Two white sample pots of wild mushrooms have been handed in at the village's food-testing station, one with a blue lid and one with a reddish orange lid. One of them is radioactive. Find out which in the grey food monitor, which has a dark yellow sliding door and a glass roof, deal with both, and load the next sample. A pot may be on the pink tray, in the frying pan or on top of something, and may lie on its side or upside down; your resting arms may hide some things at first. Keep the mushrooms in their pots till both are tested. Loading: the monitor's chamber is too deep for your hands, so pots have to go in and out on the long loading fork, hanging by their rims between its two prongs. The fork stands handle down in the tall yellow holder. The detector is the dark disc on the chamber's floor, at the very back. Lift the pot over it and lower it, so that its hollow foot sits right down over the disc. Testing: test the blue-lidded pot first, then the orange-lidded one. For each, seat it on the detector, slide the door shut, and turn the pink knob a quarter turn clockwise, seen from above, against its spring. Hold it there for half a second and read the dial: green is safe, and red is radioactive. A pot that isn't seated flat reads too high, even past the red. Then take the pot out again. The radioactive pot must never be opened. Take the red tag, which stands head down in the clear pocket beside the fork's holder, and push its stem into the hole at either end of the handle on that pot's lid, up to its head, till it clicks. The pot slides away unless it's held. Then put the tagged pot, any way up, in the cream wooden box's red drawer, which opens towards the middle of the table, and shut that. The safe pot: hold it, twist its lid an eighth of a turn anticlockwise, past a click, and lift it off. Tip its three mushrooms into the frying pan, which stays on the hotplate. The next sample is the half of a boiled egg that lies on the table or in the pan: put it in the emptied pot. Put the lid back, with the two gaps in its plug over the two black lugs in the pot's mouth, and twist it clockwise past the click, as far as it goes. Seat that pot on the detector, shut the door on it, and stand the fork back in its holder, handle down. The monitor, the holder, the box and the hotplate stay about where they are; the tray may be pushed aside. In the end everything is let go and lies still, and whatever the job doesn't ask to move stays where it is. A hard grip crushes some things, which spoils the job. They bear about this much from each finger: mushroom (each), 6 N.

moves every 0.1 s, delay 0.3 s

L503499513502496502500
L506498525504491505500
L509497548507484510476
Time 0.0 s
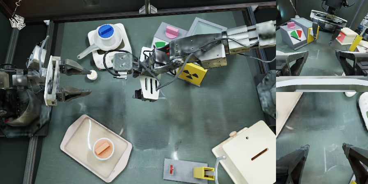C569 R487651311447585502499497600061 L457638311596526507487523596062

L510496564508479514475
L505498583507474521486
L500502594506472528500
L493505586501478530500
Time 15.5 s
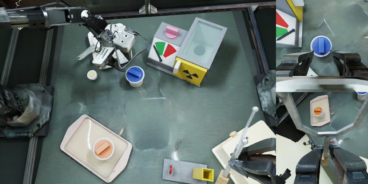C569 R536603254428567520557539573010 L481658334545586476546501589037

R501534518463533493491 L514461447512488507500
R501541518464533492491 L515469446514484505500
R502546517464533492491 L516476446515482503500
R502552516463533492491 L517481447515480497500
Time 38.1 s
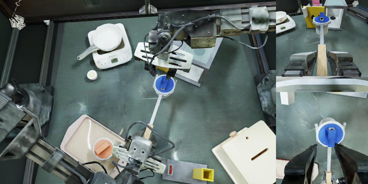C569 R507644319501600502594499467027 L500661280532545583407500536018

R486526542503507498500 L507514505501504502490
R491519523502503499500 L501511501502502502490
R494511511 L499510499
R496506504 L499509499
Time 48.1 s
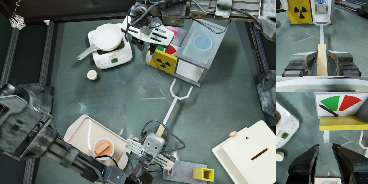C569 R498649342503600509589501455023 L508673283541545579412499547018

R527516488
R539505480
R547497473
R550498470
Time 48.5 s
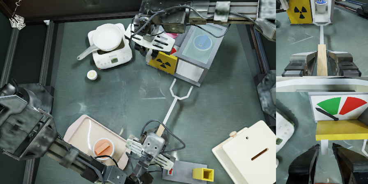C569 R500658341504600508589500455023 L508673283541545579412499547018

R543499474
R536500477
R526501484
R518501488
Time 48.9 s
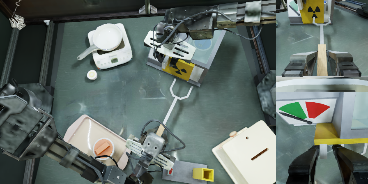C569 R516658335504600508589501453023 L508673283541545579412499547018

R510500492
R504498496
R499486500499497498500
R495472502499494498500
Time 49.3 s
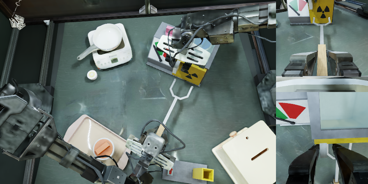C569 R523658331503600508589501454023 L508673283541545579412499547018

R495463511499483498511
R496461519499474499511
R499466532498463499507
R499472539498456500500
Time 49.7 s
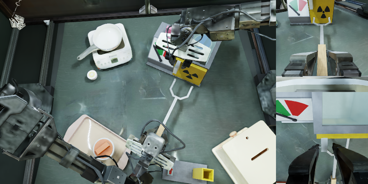C569 R522652331504600508592499460025 L508673283541545579412499547018

R499482543497452499500
R498492543497451498500
R498503544497451498500
R497509544497451498500
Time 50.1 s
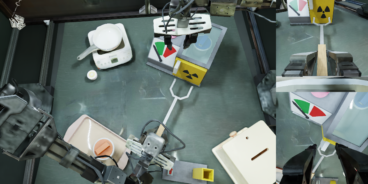C569 R522641341502600507599498510033 L508673283541545579412499547018

R497517539497456499500
R497522534497461499500
R496526524498473500500
R496528516498483500500
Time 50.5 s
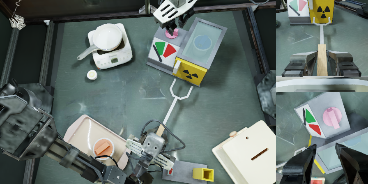C569 R522641357500600504573497568033 L508673283541545579412499547018

R496526508499492500500
R498524502498497500500
R500518499
R502513498
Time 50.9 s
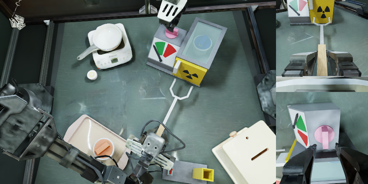C569 R521649365500600502547498588033 L508673283541545579412499547018

R502509498
R502507499
R502506499
R501506498
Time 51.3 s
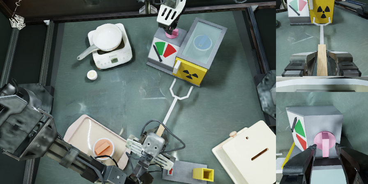C569 R520653366499600502545498589033 L508673283541545579412499547018

R502506498499500500475
R502505499499500499475
R500502499499500500486
hold
hold
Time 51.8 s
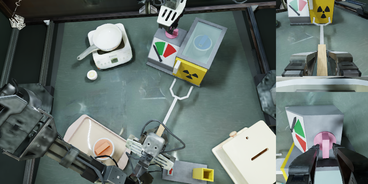C569 R520654365499600501545499589017 L508673283541545579412499547018

hold
R501501500500514500505
R501501501500527500500
R501502500499543500500
R501501500499554501500
R501502500500558500500
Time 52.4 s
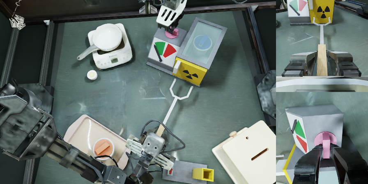C569 R520654365499600501554500584012 L508673283541545579412499547018

R501501500500559500500
R501501500500559501500
R500501500500558501500
R500501499500548501500
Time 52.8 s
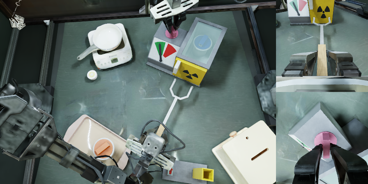C569 R520654365500600501595500531012 L508673283541545579412499547018

R500501500500537501500
R500501499501520501500
R500501500501508500500
hold
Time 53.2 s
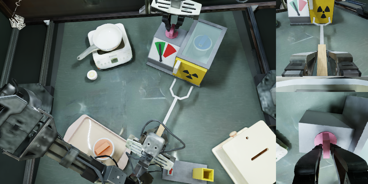C569 R520654366501600500593499464012 L508673283541545579412499547018

hold
hold
hold
hold
